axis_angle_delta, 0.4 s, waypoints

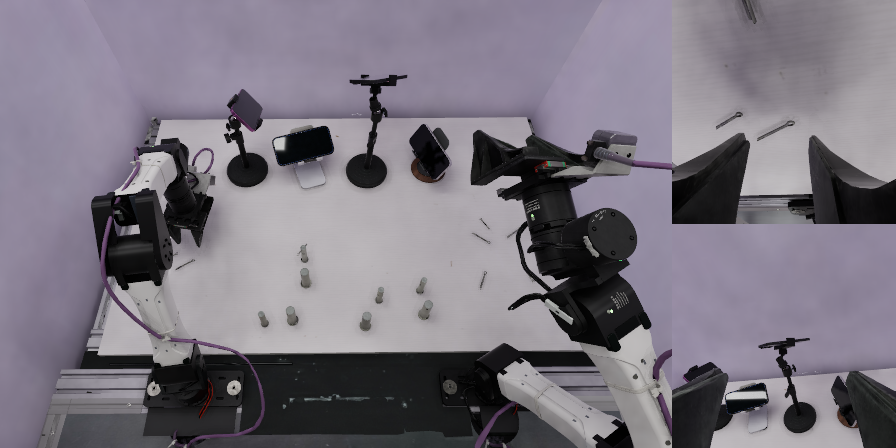R 240 -234 495, 96 10 28, 19 -93 -30, 87. L 338 363 46, -2 1 -100, -16 -99 -1, 44. Camera -183 13 960, 52 0 -85, 0 -100 0

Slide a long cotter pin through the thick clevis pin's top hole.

right rotation: 0.52 -0.69 0.50 0.1; gripper: 8.7
left position: 11.9 0.6 -1.3; rotation: 0.02 -0.14 0.99 12.3; gripper: 4.4
